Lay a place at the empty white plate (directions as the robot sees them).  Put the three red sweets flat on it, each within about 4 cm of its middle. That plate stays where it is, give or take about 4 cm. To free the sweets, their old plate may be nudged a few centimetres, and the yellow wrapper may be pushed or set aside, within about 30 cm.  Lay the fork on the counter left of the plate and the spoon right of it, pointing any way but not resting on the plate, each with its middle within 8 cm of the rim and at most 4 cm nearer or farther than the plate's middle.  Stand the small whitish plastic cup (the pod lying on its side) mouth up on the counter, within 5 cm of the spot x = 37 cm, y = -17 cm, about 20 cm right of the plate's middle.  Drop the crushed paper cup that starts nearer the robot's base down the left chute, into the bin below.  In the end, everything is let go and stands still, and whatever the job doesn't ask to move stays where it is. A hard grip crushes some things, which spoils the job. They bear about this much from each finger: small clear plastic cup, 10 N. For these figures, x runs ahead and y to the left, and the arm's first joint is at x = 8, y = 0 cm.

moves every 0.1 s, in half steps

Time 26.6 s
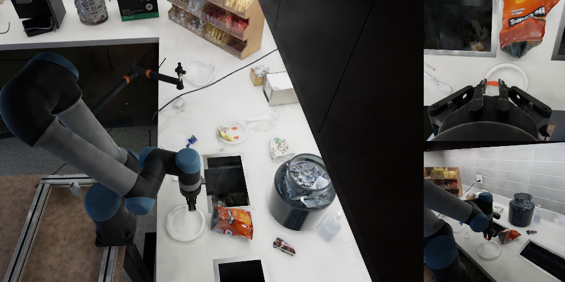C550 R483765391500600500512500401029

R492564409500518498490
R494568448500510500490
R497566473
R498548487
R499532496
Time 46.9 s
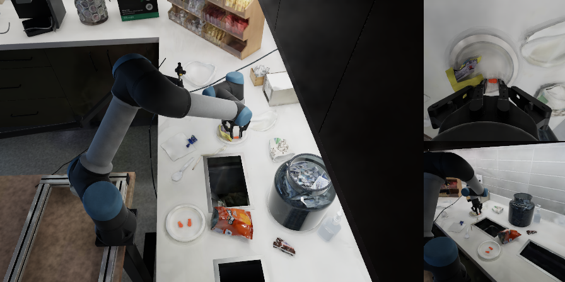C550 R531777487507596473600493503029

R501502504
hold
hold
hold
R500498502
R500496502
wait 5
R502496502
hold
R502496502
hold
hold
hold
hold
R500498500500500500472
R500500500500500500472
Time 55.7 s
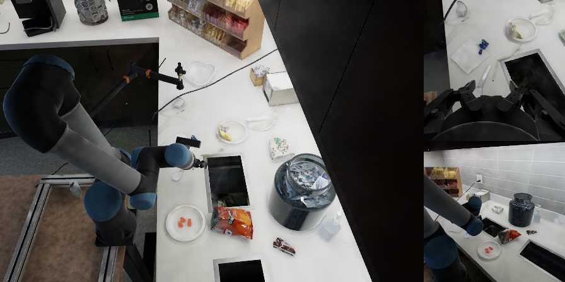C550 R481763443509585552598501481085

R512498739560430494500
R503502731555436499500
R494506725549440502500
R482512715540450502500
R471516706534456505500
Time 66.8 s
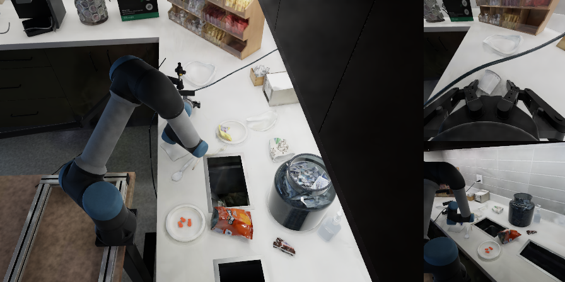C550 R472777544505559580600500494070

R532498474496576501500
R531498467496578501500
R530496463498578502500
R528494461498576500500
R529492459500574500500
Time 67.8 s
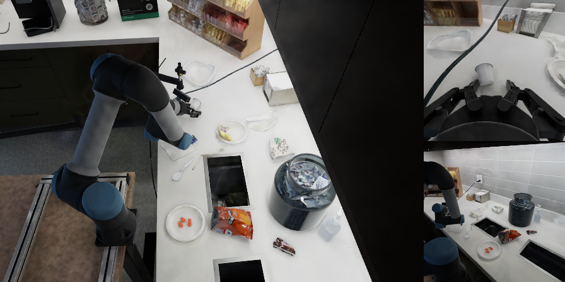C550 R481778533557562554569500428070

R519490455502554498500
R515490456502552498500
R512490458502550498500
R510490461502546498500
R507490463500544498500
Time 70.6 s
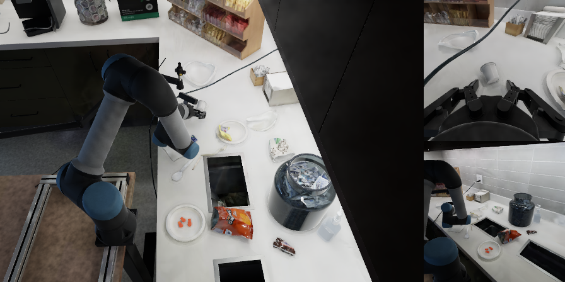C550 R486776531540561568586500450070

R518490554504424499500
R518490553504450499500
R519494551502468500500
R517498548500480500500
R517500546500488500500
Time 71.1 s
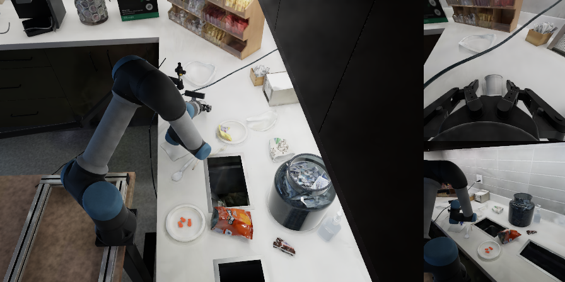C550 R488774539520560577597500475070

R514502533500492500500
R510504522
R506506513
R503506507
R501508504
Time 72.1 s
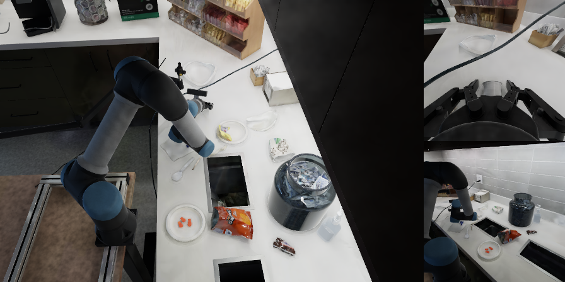C550 R490775543518560578597500478070

hold
hold
R500498498500500500478
R500498500500500500478
R500498500500500500478
hold
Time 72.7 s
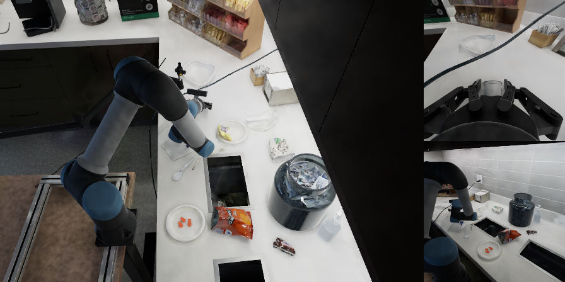C550 R489775542518560578597500478057

R500498500500500500491
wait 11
R503488495
R505476487
R510468471
R514462458
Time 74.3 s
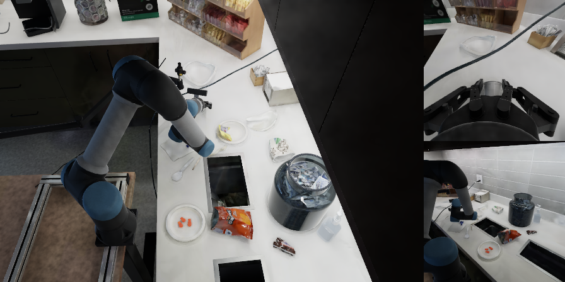C550 R490772541518560578598500478048

R516464450
R518466449
R514476460
R509484473
R507492485
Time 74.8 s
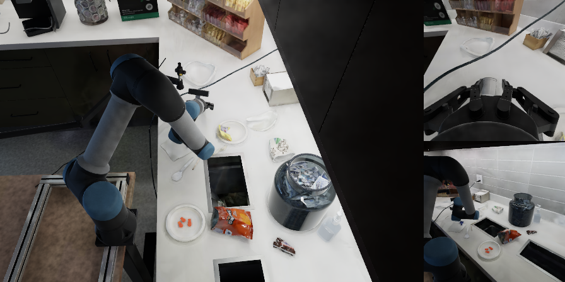C550 R492768535518560578598500478048

R504496493
R503498495
hold
hold
hold
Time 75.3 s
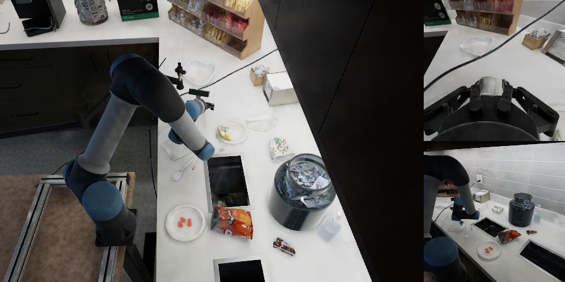C550 R492767534518560578597500478048

hold
hold
R500500502500500500537
R500500502500500500537
R495506513500500500537
R491514523500500500537
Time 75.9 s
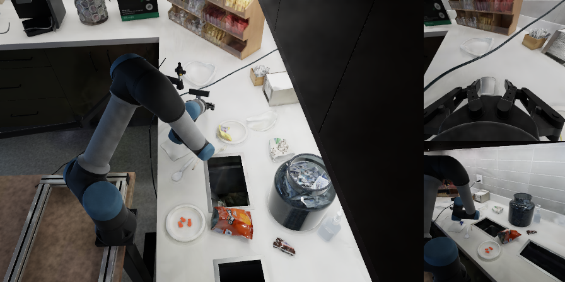C550 R492767534518560578597500478068

R485520534500500500524
R482526539500498500510
R486522532
R489516524
R493512515
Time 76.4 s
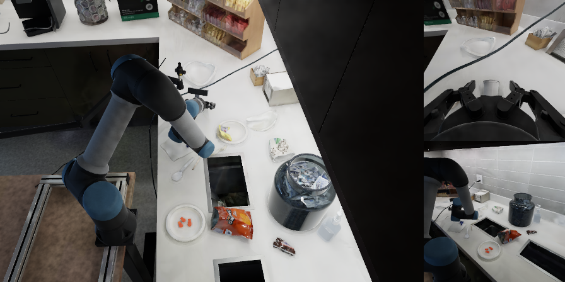C550 R490770539518560578598500478085

R494508509
R495506505
R497504504
R498504502
hold
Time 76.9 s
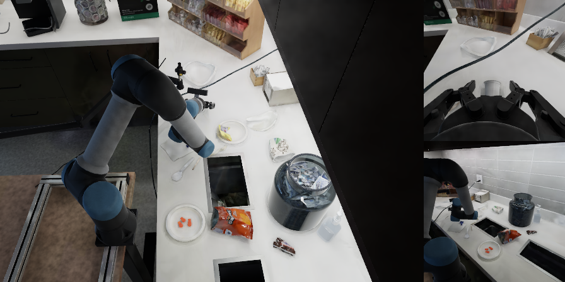C550 R490771539517560578598500478085

hold
hold
hold
hold
R501506504500500500485
R502514509500500500485
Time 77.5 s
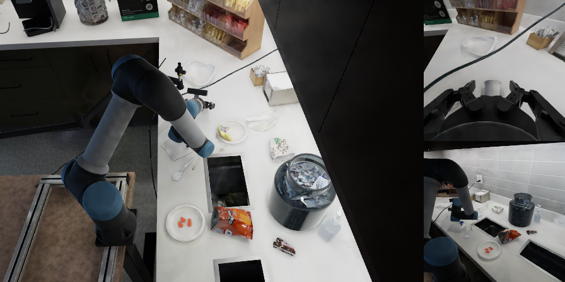C550 R490771540517560578598500479085

R504522513500500500485
R503526517
R504522513
R502516511
R501508506
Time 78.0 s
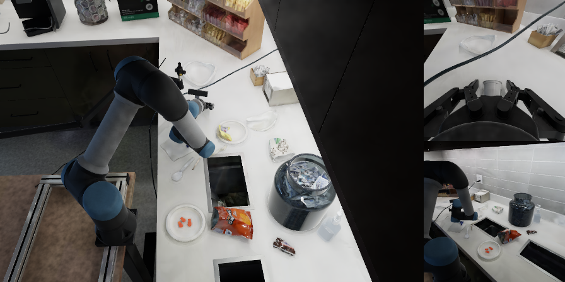C550 R490774541517560578598500479070

R502504502
hold
hold
hold
R500500500500500500478
R500500500500500500478
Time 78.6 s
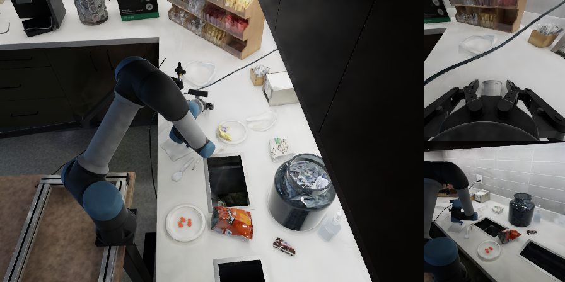C550 R490775542517560578598500479070

R500500500500500500478
hold
R500500500500500500491
hold
hold
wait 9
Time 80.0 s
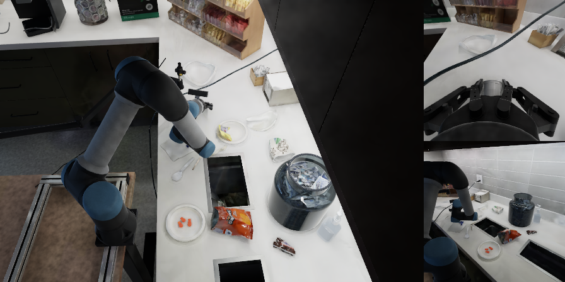C550 R490775542517560578598500479048

R500500500500500500537
R500500500500500500537
R500500500500500500537
R500500500500500500537
R500500500500500500524
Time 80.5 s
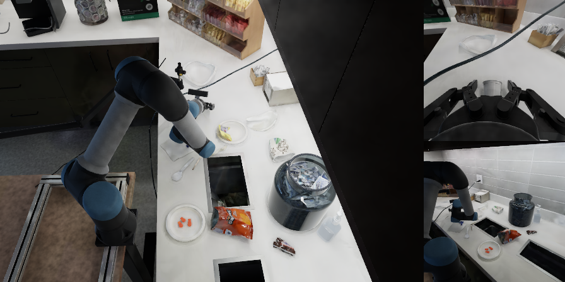C550 R490775542517560578598500479075

R500500500500500500510
hold
hold
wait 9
R500500500500500500485
R500500500500500500485
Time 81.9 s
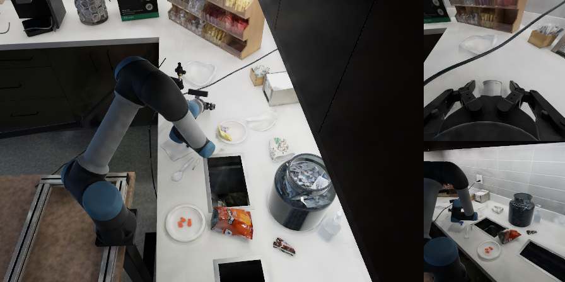C550 R490775542517560578598500479085

R500500500500500500485
hold
hold
hold
hold
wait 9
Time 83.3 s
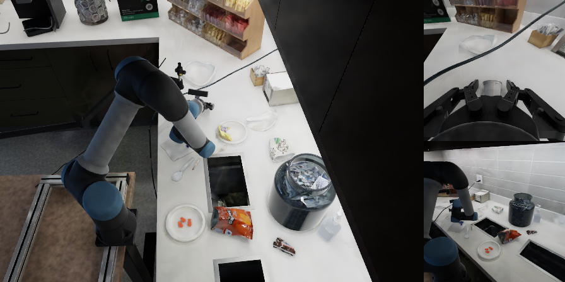C550 R490775542517560578598500479070

R500500500500500500477
R500500500500500500477
R500500500500500500477
hold
R500500500500500500490
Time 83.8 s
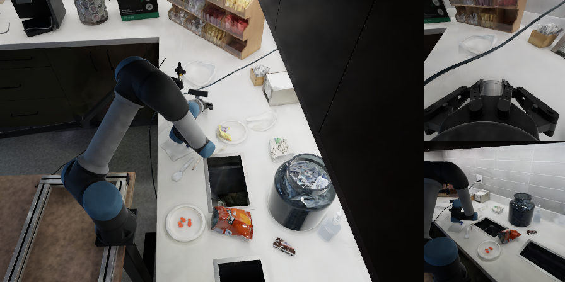C550 R490775542517560578598500479047

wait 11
R498488498
R499478494
R498468491
R498458489
R500464490
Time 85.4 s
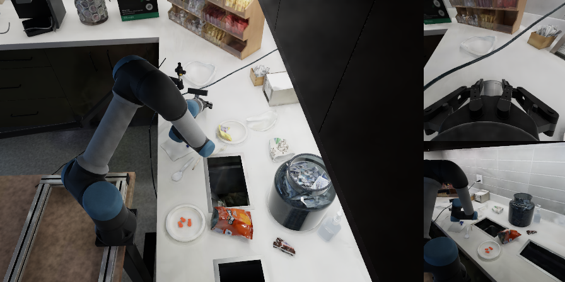C550 R490772541517560578598500479047

R500472492
R501482494
R501488496
R502492498
R502494498
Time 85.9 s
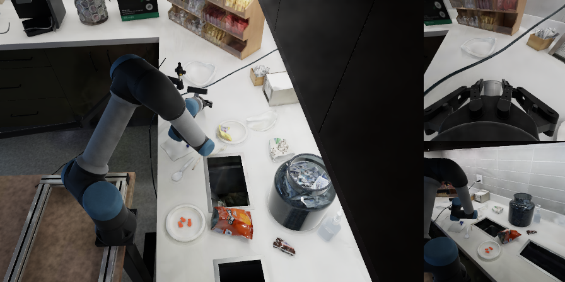C550 R490770540517560578598500479047

R502494498
R502496498
hold
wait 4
R498498481
R496494460498498502500
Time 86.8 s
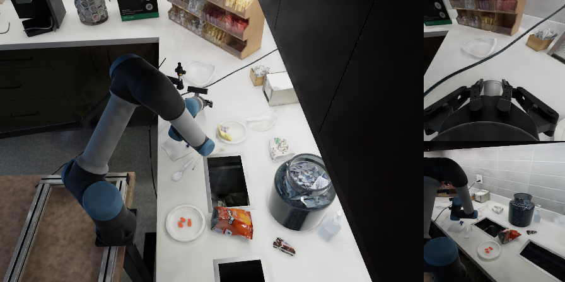C550 R490769540517560578598500479047

R493486423498496502500
R492478394496494501500
R491472372496492501500
R490470357496492501500
R487468349496492501500
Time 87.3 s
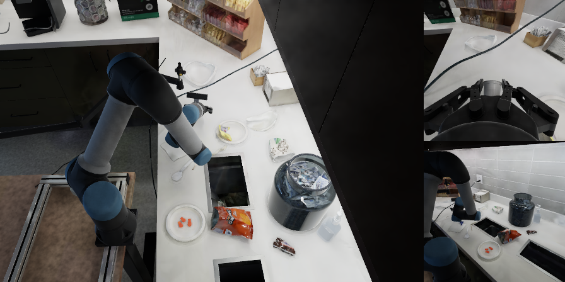C550 R489766524514562577598500482047

R488468345494492501500
R488470336494492501500
R489472331494490501500
R489476318492490500500
R491480309492492500500
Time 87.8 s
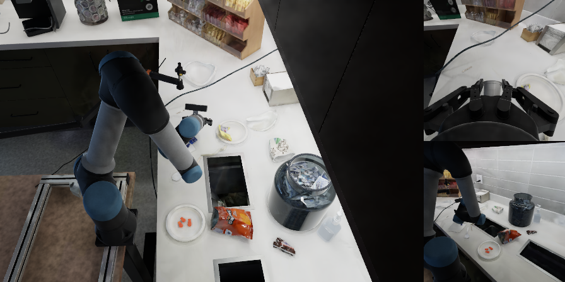C550 R488761499511565576599500486047

R491484298489492502500
R493488291489492502500
R492492284487492502500
R492494282487494502500
R493494280487494502500
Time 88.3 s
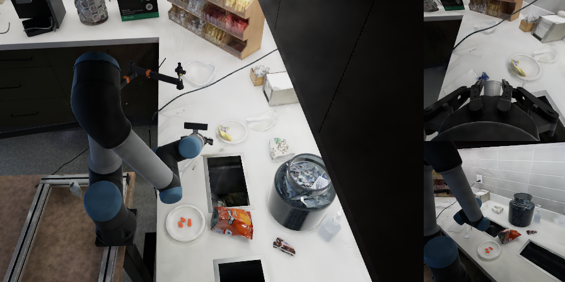C550 R488759467507570571600500490047

R491494280487494502500
R491496280489494502500
R491496280491494502500
R489498280494498501500
R489498280
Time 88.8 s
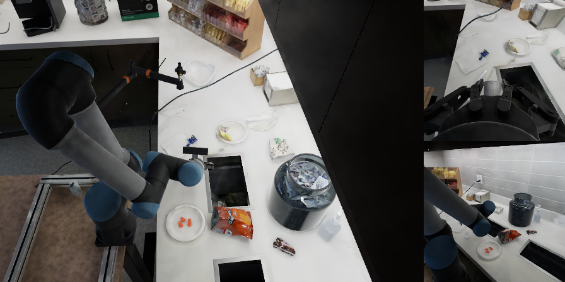C550 R488759433505574567600500493047

R489498280500502500500
R491498280504504501500
R493500280506508499500
R493502280510510500500
R493502278513512498500
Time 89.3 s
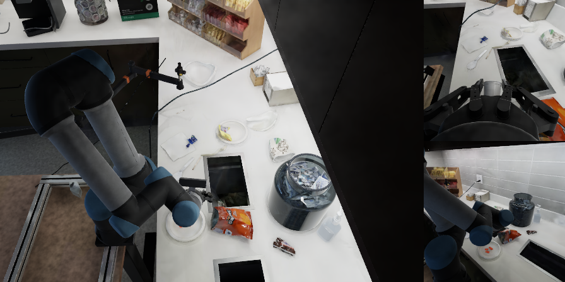C550 R487759400507573568599500490047

R493504278515514497500
R493506276517516497500
R493508276517516497500
R493510276517518497500
R494510274517518497500
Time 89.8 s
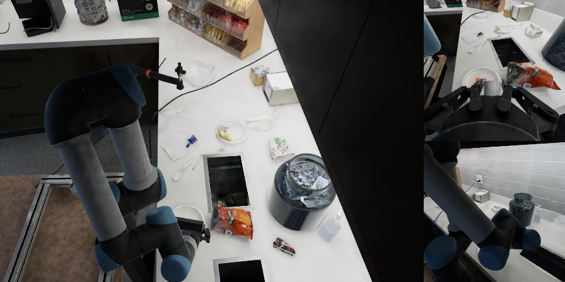C550 R486760367514567573598500481047

R494512285517516495500
R494516295517516495500
R494532336513512496500
R495548373511510498500
R496564418506506499500
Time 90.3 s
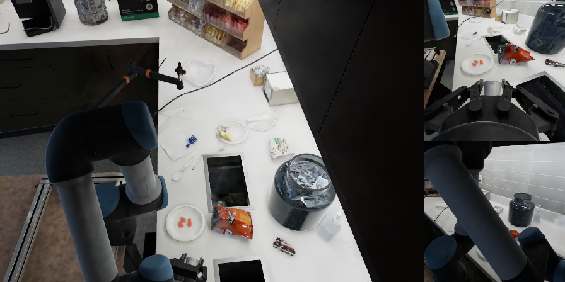C550 R486763339521561577597500474047

R498574451
R497570473
R499562485
R499544494
R498530498
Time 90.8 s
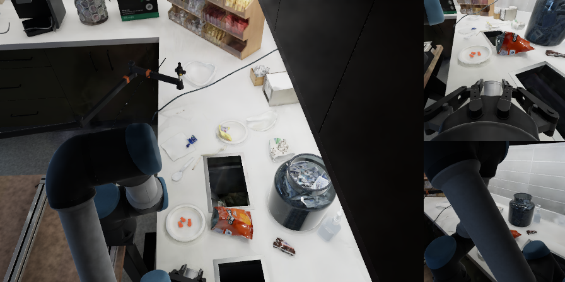C550 R486772335522560577596500473047

R498518500
R498510500
R500506500
R500504500
hold
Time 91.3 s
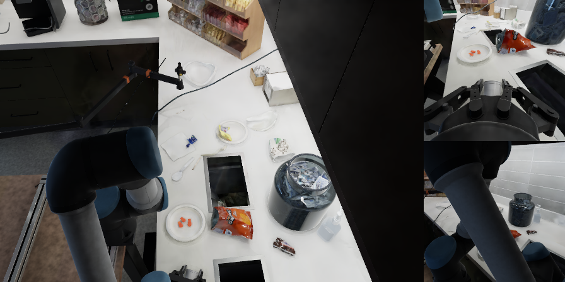C550 R485774335522560577596500473047

hold
hold
hold
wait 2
R500500500500500500538
R500498500500500500538
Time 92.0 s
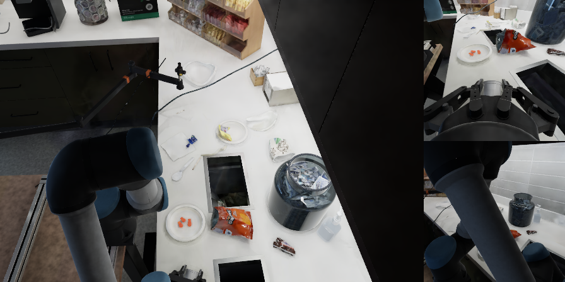C550 R485774335522560577596500473047

R500498500500500500538
R500498500500500500538
R500500500489500502525
R500500498478500506511
R500502498455500511500
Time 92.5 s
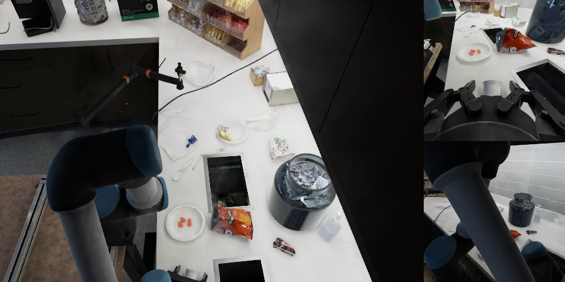C550 R485774335521563575596500473085

R500502500435500518500
R500502500416500522500
R500502498405500526500
R500500498396500528500
R501498496393500528500
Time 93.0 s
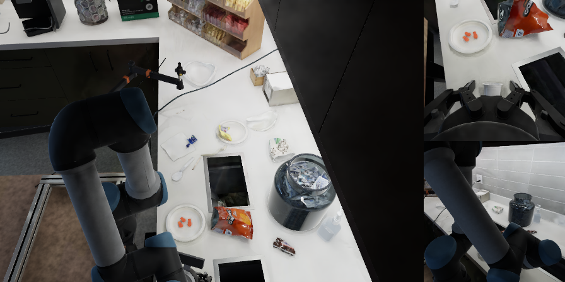C550 R485775334512587547596501474085

R501496496393500528500
R501494496395500526500
R501494496410502521500
R500494498425502516500
R500494498449502510500
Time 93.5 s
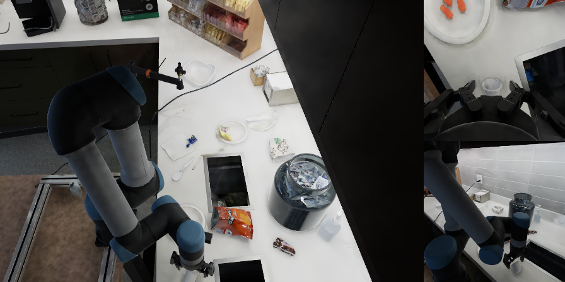C550 R485775334497600494596501473085

R500496500468500506500
R500498502483500503500
R500500502492500500500
hold
hold
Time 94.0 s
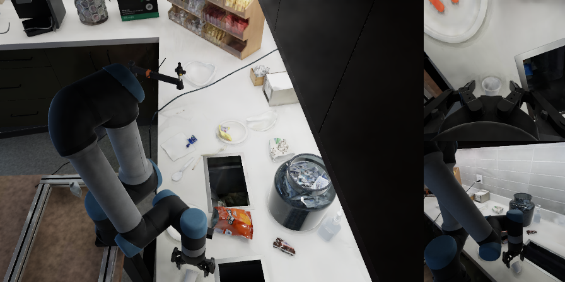C550 R485774333496598483596500473085

hold
hold
hold
hold
hold
R500500500493500503485
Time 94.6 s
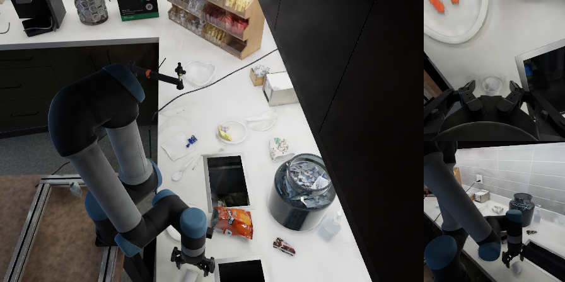C550 R485775334496598483596500473085

R500500500487500506485
R498500498469502510485
R498500498456502514490
R499500496444504515500
R499500496435504518500
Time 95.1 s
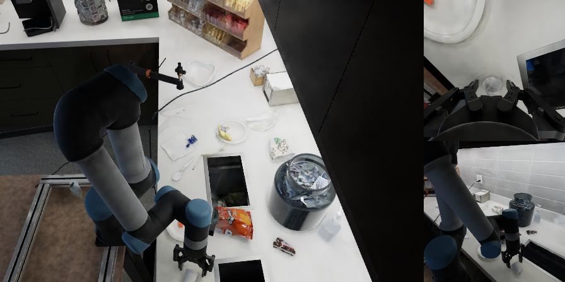C550 R485775333490594467596501472070

R500500498442502515500
R500498498451502513500
R500498500465502509500
R500498500478500506500
R500498498487500504500
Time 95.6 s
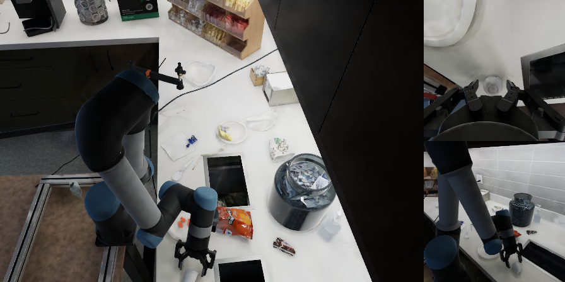C550 R485775333484583447596501471070

R502498498494500501500
R502498498
R502498498
R502498498
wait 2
R502498498
R505498497
R503498496
